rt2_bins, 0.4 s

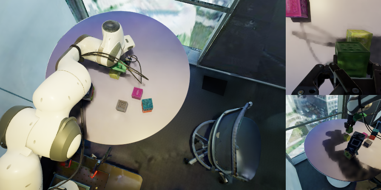R 732 -37 111, -1 2 -100, -1 100 2, 55. Camera 321 -304 1051, 28 9 -95, 30 -95 0

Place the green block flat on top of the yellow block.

0 125 145 127 128 128 126 211
